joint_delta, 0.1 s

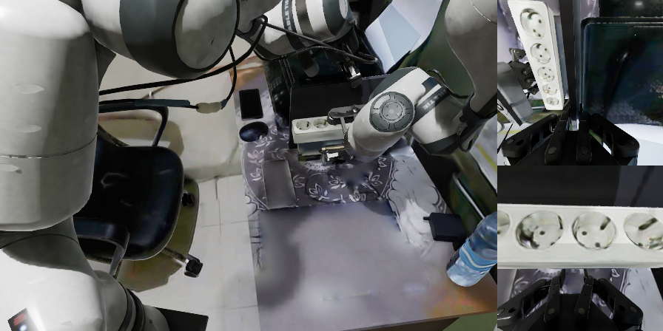R joints 12 27 3 -127 -125 176 124, 511 -100 31, 47 9 -88, 23 -97 2, 45. L joints -41 29 13 -99 -38 142 -109, 624 -106 199, 14 -40 -90, 96 27 3, 17. Camera -103 -2 704, 64 18 -75, 17 -98 -9

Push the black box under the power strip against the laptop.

R477549517573471520497499 L501502502495505496498519
